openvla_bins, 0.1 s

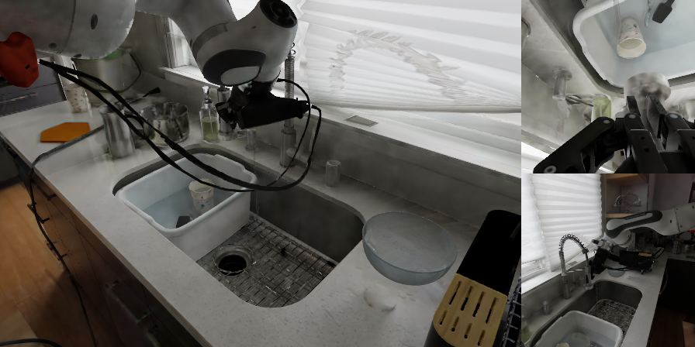R -59 -127 849, -26 40 88, -90 24 -37, 12. Camera 549, -2 -85 -52

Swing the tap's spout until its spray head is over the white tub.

123 124 135 128 133 131 37
